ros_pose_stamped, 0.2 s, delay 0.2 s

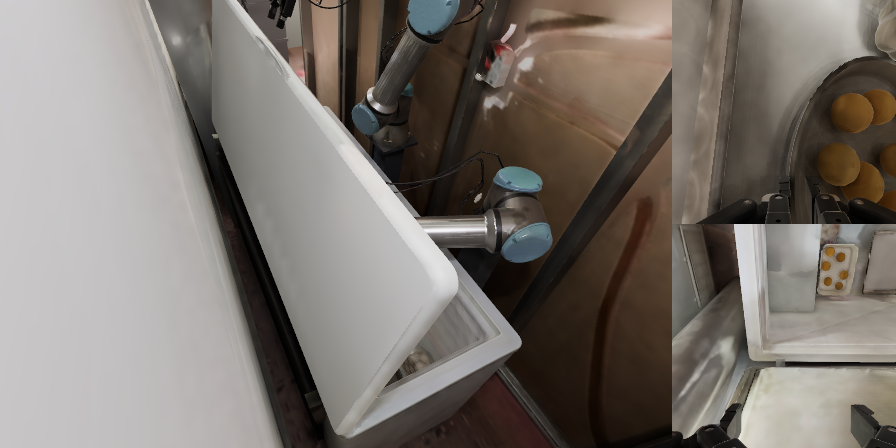R 357 -537 1035, 48 -3 -88, 6 100 0, 88. L 463 218 43, -15 46 -88, -3 88 47, 16. Camera 769 695 1471, -31 -59 -75, -89 46 0
right_pose: {position: {x: 0.3571, y: -0.5366, z: 1.0353}, orientation: {x: 0.027, y: 0.969, z: -0.008, w: 0.245}}
right_gripper: {position: 0.0876}
left_pose: {position: {x: 0.4634, y: 0.2181, z: 0.0433}, orientation: {x: 0.033, y: -0.968, z: -0.239, w: 0.068}}
left_gripper: {position: 0.0162}

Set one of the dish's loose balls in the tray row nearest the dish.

left_pose: {position: {x: 0.4775, y: 0.1780, z: 0.1195}, orientation: {x: 0.033, y: -0.968, z: -0.237, w: 0.069}}
left_gripper: {position: 0.0631}
